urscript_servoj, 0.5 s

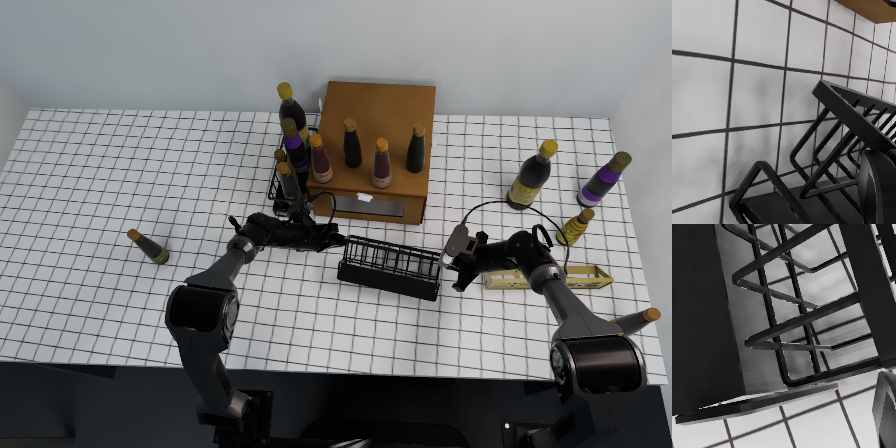R joints 11 103 -63 47 46 -87, 354 -126 88, 16 53 -83, 92 -39 -7, 0. L joints -7 111 -65 -68 51 33, 392 123 96, 23 -72 -65, 8 -66 75, 0. Camera -6 2 1029, 42 13 -90, 11 -99 -10
servoj([0.1848, 1.8041, -1.0974, 0.8220, 0.8065, -1.5270]) # right
rq_move(255) # right
servoj([-0.1210, 1.9375, -1.1314, -1.1869, 0.8942, 0.5742]) # left
rq_move(255) # left

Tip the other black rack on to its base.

servoj([0.2194, 1.7128, -0.9847, 0.9503, 0.6507, -1.7098]) # right
servoj([-0.1229, 1.9008, -1.0328, -1.3796, 0.8597, 0.8643]) # left
